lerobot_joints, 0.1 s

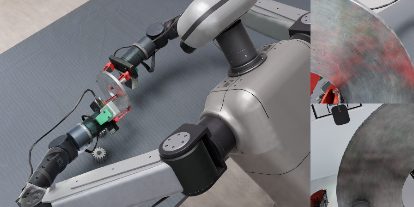R joints 16 156 -97 71 -29 95, 471 56 174, -2 99 -17, -97 3 26, 59. L joints -7 135 -82 -89 38 156, 385 75 154, -1 -100 0, -86 1 -50, 44. Camera -291 652 1247, 43 -46 -78, -73 -68 0
{"right_j1.pos": 16.0, "right_j2.pos": 155.7, "right_j3.pos": -96.9, "right_j4.pos": 71.3, "right_j5.pos": -28.8, "right_j6.pos": 95.0, "right_grip.pos": 60, "left_j1.pos": -6.5, "left_j2.pos": 134.9, "left_j3.pos": -82.3, "left_j4.pos": -89.0, "left_j5.pos": 37.7, "left_j6.pos": 155.9, "left_grip.pos": 45}

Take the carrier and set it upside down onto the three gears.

{"right_j1.pos": 15.8, "right_j2.pos": 153.2, "right_j3.pos": -95.6, "right_j4.pos": 71.7, "right_j5.pos": -29.4, "right_j6.pos": 94.9, "right_grip.pos": 62, "left_j1.pos": -6.5, "left_j2.pos": 134.9, "left_j3.pos": -82.3, "left_j4.pos": -89.0, "left_j5.pos": 37.7, "left_j6.pos": 155.9, "left_grip.pos": 0}
